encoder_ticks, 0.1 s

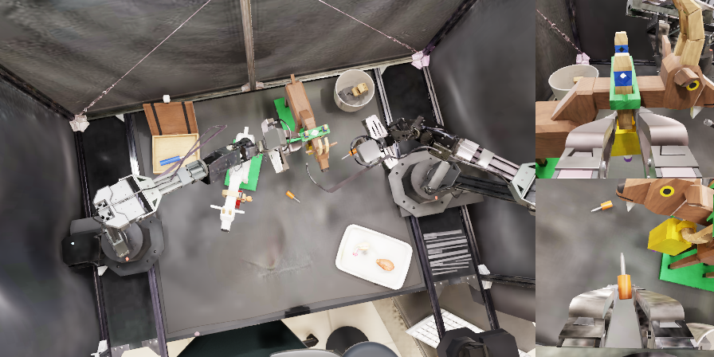R joints -44 -38 53 26 52 -77, 119 -250 176, 3 54 -84, 93 30 22, 13. L joints 22 18 16 -131 16 138, 178 -105 194, 10 -94 -34, -100 -10 -2, 13. Camera -89 61 1346, 15 -4 -99, -19 -98 1
1543,1619,2648,2342,2645,1168,13,2301,2255,2228,556,2231,3618,13

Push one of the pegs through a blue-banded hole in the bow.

1479,1629,2567,2348,2667,1170,0,2301,2255,2228,556,2231,3618,0
